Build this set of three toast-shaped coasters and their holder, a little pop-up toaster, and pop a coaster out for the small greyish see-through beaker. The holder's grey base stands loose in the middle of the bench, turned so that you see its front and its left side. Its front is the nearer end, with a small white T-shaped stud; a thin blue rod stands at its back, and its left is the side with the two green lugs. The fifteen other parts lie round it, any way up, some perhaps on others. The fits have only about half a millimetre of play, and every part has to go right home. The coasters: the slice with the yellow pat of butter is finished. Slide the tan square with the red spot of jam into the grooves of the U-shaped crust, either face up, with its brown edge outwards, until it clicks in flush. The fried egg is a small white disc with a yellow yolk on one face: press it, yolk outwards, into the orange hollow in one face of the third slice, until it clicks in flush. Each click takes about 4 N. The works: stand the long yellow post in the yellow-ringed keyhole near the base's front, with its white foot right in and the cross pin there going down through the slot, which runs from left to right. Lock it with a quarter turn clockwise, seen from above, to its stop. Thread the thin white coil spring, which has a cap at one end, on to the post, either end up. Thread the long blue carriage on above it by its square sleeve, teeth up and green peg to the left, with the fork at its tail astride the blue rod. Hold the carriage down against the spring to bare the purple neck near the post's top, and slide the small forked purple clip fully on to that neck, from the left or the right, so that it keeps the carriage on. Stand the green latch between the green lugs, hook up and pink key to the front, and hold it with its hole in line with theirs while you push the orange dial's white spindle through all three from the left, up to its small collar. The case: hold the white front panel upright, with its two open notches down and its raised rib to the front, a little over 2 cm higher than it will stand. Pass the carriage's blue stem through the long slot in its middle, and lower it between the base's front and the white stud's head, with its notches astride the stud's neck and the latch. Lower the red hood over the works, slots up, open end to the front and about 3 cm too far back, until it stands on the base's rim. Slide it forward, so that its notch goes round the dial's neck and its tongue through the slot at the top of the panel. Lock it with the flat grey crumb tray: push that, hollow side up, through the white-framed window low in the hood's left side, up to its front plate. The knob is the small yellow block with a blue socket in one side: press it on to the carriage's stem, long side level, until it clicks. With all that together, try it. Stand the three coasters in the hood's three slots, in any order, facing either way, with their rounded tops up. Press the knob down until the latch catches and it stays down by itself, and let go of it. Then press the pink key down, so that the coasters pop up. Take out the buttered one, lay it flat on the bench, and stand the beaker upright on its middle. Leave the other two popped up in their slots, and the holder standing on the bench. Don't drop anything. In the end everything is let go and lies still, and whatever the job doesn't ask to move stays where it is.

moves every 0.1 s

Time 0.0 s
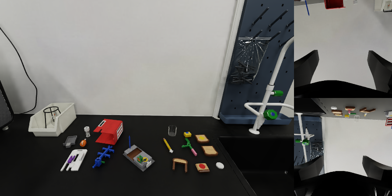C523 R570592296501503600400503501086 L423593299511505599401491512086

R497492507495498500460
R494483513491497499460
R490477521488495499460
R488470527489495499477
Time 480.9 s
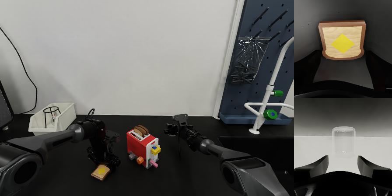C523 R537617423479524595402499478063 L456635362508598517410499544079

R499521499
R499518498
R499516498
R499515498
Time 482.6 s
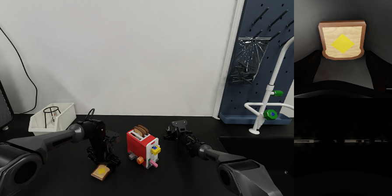C523 R537626422479526594402499478063 L456635362508598517410499544079

hold
R500499500500500500495
R500499500500500500495
R500499500500500500490
R500499500500500500490
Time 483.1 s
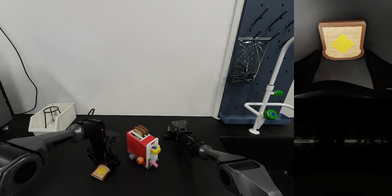C523 R537626422479526594402499478054 L456635362508598517410499544079

R500499500500500500490
R500499500500500500490
R500499500500500500490
R500500500500500500490
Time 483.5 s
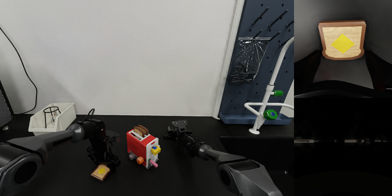C523 R537626422479526594402499478047 L456635362508598517410499544079

R500500500500500500495
R500499500500500500495
R500500500500500500495
R500500500500500500505
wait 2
R500487500 L499491501
R500476499 L498482500
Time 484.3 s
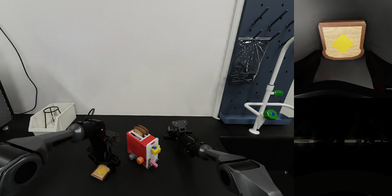C523 R537625422479526594402499478047 L456635362507598517410499544079

R500462496501500500500 L498477500
R500451493504499501500 L498475500
R499452492504499501500 L499475500
R496446487505499501500 L496466496503499499500
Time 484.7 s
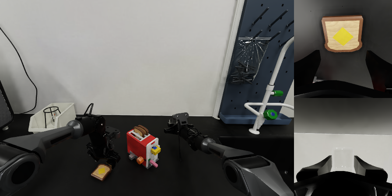C523 R536611421478523595403499477047 L456629362507598516410499544079

R493440482506499501500 L492457492505499499500
R489443480506498501500 L488459488505498499500
R487449480505498501500 L485468485503497499500
R486457480504497501500 L484478483502497499500
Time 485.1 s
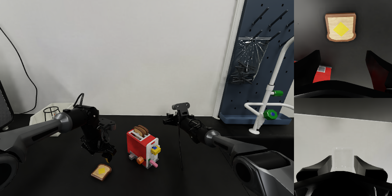C523 R533595416476517596403500475047 L454618360509597522410498543079

R490472486 L487487487
R488476484502497500500 L489490489502497499500
R485477481502496500500 L490491491503497499500
R481474478503496500500 L490491491504497498500
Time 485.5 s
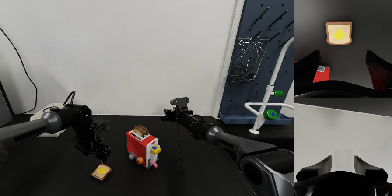C523 R528584409472513595404501471047 L450613355509597524409498541079

R485478483503497501500 L492492495504497498500
R481479482503495501500 L491493495505496498500
R478480479504494501500 L490493493505496498500
R475478475504493501500 L489492491505495498500
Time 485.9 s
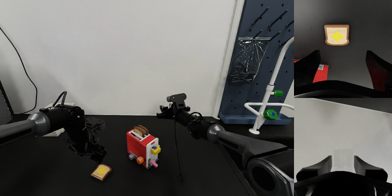C523 R522577404467510594406501467047 L447611352509596527408498539079

R481483481503495501500 L491494494504496498500
R477485480503494501500 L490493493505496498500
R474489478502493500500 L487494491506495498500
R470489474502491500500 L485493489507494498500
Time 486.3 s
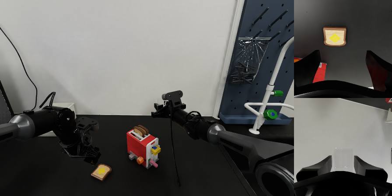C523 R514571396461506592408502460047 L444608348510594532407497536079

R477492481502493500500 L488495493506495498500
R474495480501493501500 L488495492506495498500
R471498478501492501500 L486495490507495498500
R468500475500491501500 L483494488508494497500
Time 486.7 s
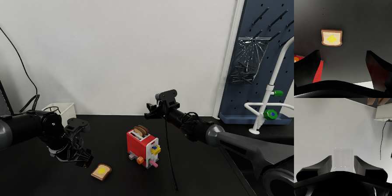C523 R505567389453504588412504453047 L440606343510592538405497532079

R476501481500493500500 L487496493506495498500
R474503481500493500500 L487497493506494498500
R471506479499492500500 L485497491507494497500
R467509476499491500500 L483497488509493497500
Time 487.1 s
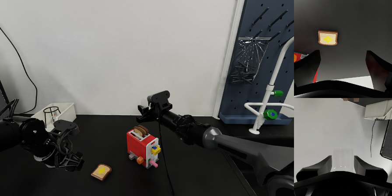C523 R494566380444503583418505444047 L434603337510588546404497526079

R475509482499493500500 L487498493507494498500
R474512483498493500500 L488499494508494498500
R471514482498492500500 L486499493508494497500
R467517479497491499500 L483498490510493497500
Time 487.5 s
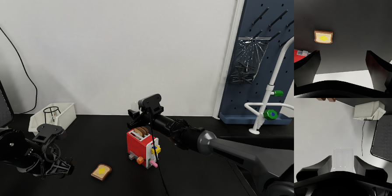C523 R485567373436503577423506436047 L429601332508584554402497520079

R475516484497493499500 L487499495508494498500
R474521485496493499500 L488499497508495498500
R472527485496493499500 L487499496508494498500
R469532484495492498500 L485499494509493498500
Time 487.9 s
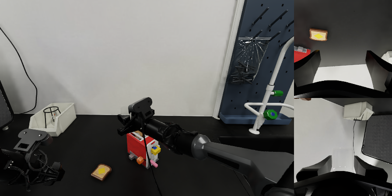C523 R475568365429503571430506429047 L425599327506579561401497514079

R475531489495494498500 L489500498508495498500
R476536490494494497500 L489500499508495498500
R475540491494494497500 L488500499509494498500
R471544489494493497500 L487499497510493498500
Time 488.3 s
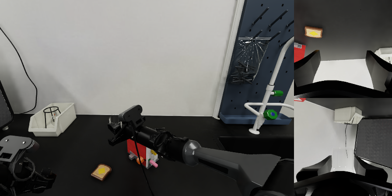C523 R467575360424507564436506423047 L421598323504574568400497509079

R477537493494495497500 L490500500508495498500
R479538494494496497500 L490500501508495498500
R479539495494496498500 L489499501509494499500
R477543495494495498500 L488498499510494498500
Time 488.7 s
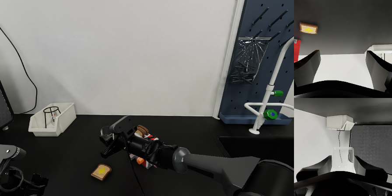C523 R459586356420512558442505419047 L417598319501568574400498503079

R482535497495496498500 L491499503508495498500
R484537499495497497500 L490499503509495499500
R485540500494498497500 L490498503510494498500
R484543501494499497500 L489498502510494498500
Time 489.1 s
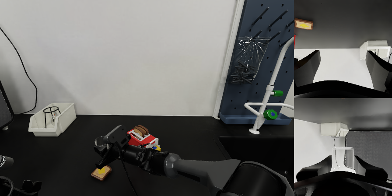C523 R454596354417517554446504416047 L414597316497561579400499498079

R487538501494499497500 L490498504508495499500
R491534503495500498500 L491497504507495499500
R494529505496501498500 L491497504507495499500
R496527506496501499500 L491497504506495499500
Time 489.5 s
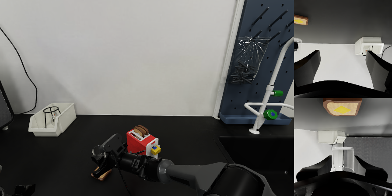C523 R451606353417522551448502415047 L412597313494556583400500492079

R496525506496501499500 L491497505505496500500
R497521506496502499500 L492498506505497500500
R498517505497502500500 L493498507504497500500
R498515505497502500500 L494498508504498500500
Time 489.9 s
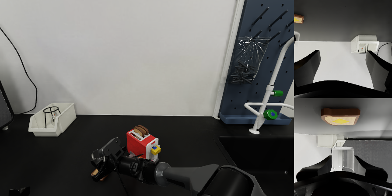C523 R449611353417524551448501415047 L410597311491553584401499489079

R499515505497502500500 L495497508504498499500
R499515505497502499500 L495497508504498500500
R499515505497502499500 L495497508503497499500
R500512505 L495497510503498499500
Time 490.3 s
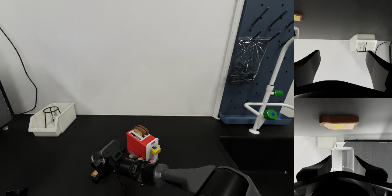C523 R449614353417525550448501414047 L409597310489551585401500487079

R501510505 L496498511
R501508505 L497498511
R501507505 L497498511
R502508505 L497498511
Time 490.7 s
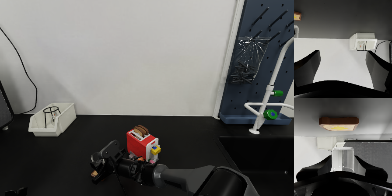C523 R448614353417525550448501414047 L409596311489550586401500487079

R502507505 L497497509
R502505504 L498499507
R501502503 L499500504
L500499502
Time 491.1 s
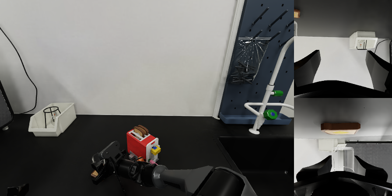C523 R449616354418527551447500415047 L408596313489549586401501487079

hold
hold
hold
hold
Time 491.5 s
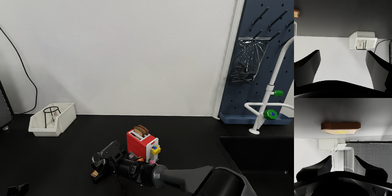C523 R449616354418526551447500415047 L408596313489549586401501487079

R502506501
R503511501
R503511501
R502510500
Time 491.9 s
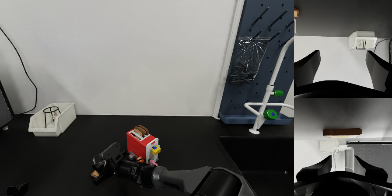C523 R449619355419527552446499416047 L408595313489549587401501487079

R502509499
R502510498
R502508498
R501507498
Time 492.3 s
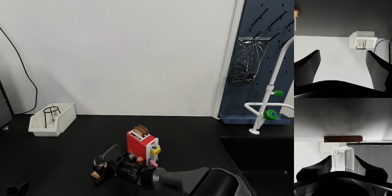C523 R449621355419527552446499416047 L408595313489549587401501487079

R501507498
R501507498
R501507498
R501505498
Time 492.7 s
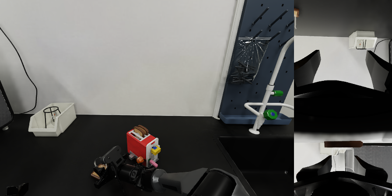C523 R449623355419527552446499416047 L408595313489549587401501487079

R501503498
R500501498
R501501498
R501501498
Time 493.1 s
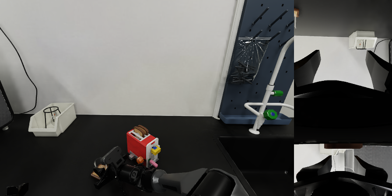C523 R449623355419527552446499416047 L408595313489549587401501487079

hold
hold
R500501499500500500525
R500501499500500500525
